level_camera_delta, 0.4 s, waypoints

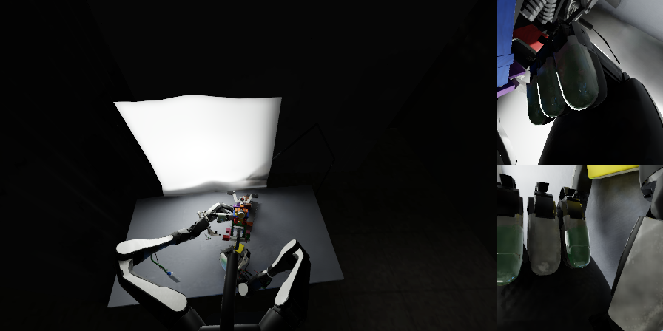R -52 1183 334, 21 87 44, 90 1 -44, 48, tips 43 106 67, 48 35 76, 19 76 -1, 32 72 -13, 47 73 -29. L -65 1008 472, 99 -12 9, -2 50 87, 18, tips 15 -93 65, 20 -51 71, 9 -76 -4, 27 -74 -14, 44 -77 -30. Camera 1200, 1 78 63, 100 -1 0

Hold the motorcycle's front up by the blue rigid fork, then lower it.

R499496502501500500514t500503500i500498501 L500500500500500500482
